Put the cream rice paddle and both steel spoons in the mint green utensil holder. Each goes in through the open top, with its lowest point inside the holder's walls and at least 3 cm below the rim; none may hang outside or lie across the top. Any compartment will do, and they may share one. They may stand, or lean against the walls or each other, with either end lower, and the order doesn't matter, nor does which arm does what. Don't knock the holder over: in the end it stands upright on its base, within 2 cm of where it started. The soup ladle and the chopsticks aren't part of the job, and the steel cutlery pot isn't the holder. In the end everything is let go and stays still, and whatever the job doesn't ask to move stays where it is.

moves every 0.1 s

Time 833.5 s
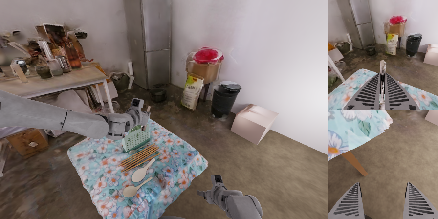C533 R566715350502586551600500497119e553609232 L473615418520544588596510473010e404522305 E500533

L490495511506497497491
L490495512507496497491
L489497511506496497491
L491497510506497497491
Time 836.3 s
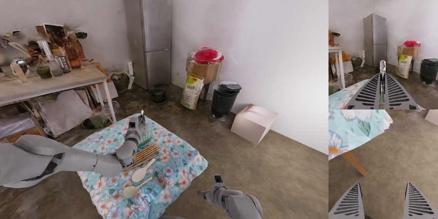C533 R566715350502586551600500497119e553609232 L462631431508507599600500492010e423563308 E500533

L501509500
L500508500
L501508500
L501507500
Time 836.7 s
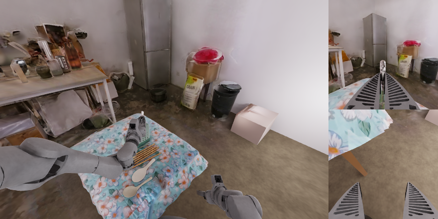C533 R566715350502586551600500497119e553609232 L462633431508507599600500492010e425565308 E500533

L501507499
L500506500
L500505500
L500505500
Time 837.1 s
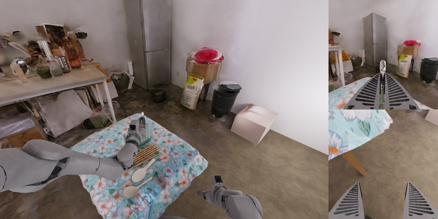C533 R566715350502586551600500497119e553609232 L462635431508507599600500492010e426566308 E500533

L501505500
L501504500
L501504500
L500504500
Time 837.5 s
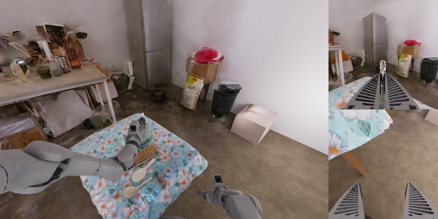C533 R566715350502586551600500497119e553609232 L462636431508507599600500492010e426567308 E500533

L500504500
L500504500
L500504500
L501504500
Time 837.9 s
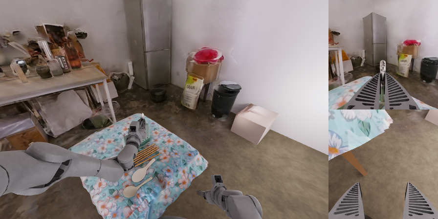C533 R566715350502586551600500497119e553609232 L462637431508507599600500492010e427568307 E500533

L501504500
L500504500
L500504500
L500503500
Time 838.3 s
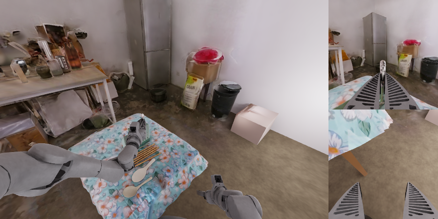C533 R566715350502586551600500497119e553609232 L462638431508507599600500492010e428569307 E500533

L501502500500500500515
L500501500500500500515
L500501500500500500514
hold
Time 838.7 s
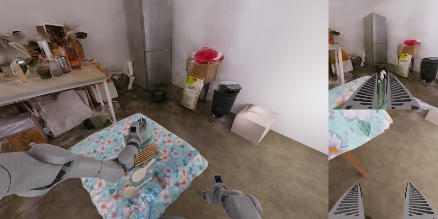C533 R566715350502586551600500497119e553609232 L462638431508507599600500492023e428569307 E500533

hold
hold
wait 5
L500500494
L500499488
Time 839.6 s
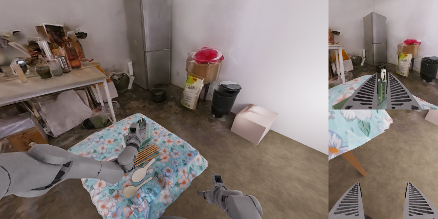C533 R566715350502586551600500497119e553609232 L462639429507508599600500493023e427569307 E500533

L500497486
L499495490
L501494490497502501500
L504493489494503502500
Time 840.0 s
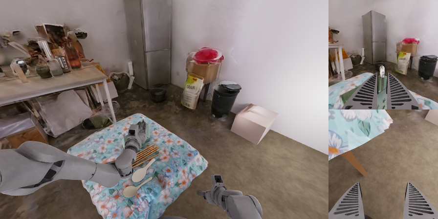C533 R566715350502586551600500497119e553609232 L462639424509510599600500491023e423567307 E500533

L503491490493502503500
L503491490493502503500
L502491492495502503500
L502493492494502503500
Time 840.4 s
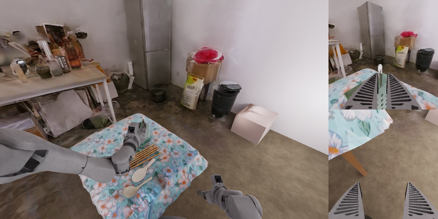C533 R566715350502586551600500497119e553609232 L464637419511521597599503488023e414556307 E500533

L504496489492503504500
L503496489491503504500
L503495490492502503500
L505497490492503503508e484479495
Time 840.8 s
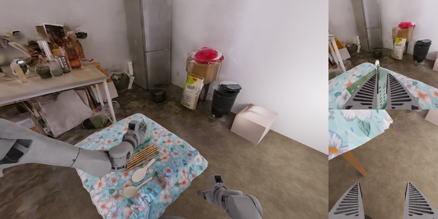C533 R566715350502586551600500497119e553609232 L466637413514534593599506484025e409546306 E500533

L505500489491503504508e485480494
L503502488490503504505
L504500490492503503500
L505501491492503503500
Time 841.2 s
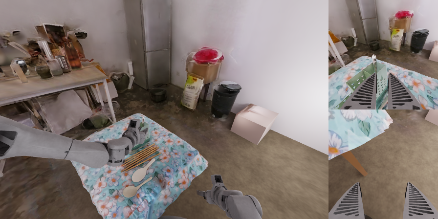C533 R566715350502586551600500497119e553609232 L467639409515545588598507480031e404540305 E500533

L505504489491504503500
L506504488491504504500
L504502490492503504500
L505503491492503503500
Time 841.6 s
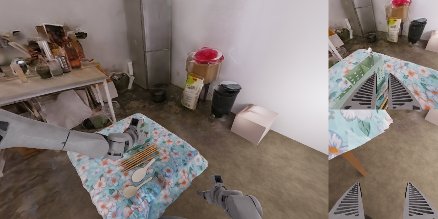C533 R566715350502586551600500497119e553609232 L468642404516558580596509474031e403533305 E500533

L505505490491504503500
L505505489491504504500
L505503491492503503500
L507504491492503503500
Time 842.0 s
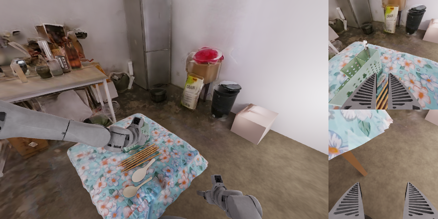C533 R566715350502586551600500497119e553609232 L470645399516568571595509470031e404528305 E500533

L506506490492504504500
L505506490491504504500
L505505492492503503500
L505504493492503503500
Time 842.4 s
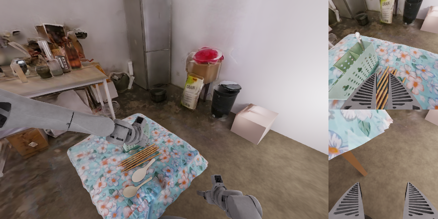C533 R566715350502586551600500497119e553609232 L472649394516577562593509465031e407524307 E500533

L504507491491504504500
L504506491491504504500
L505506491492504503500
L505506492492504503500
